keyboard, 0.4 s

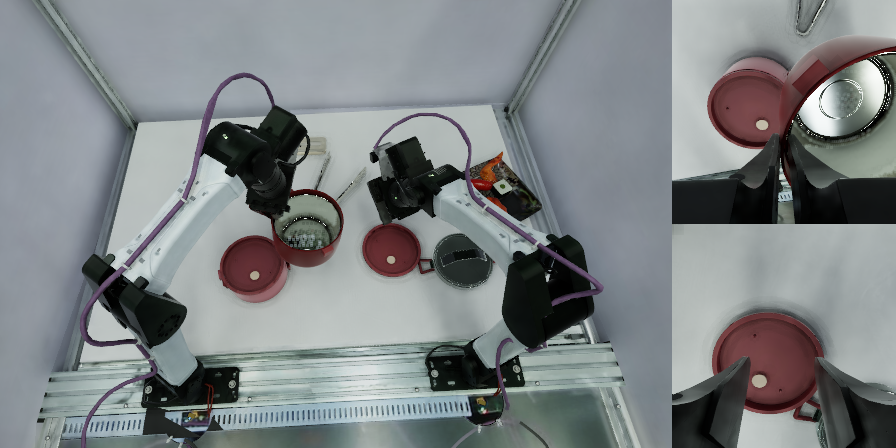R 124 764 442, -23 86 45, 90 0 44, 54. L -129 653 378, 2 94 33, 98 5 -20, 9. Camera 876, -1 88 47, 100 1 0

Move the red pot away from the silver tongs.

L> d64 f44 s60 i1 e3 l2 x9
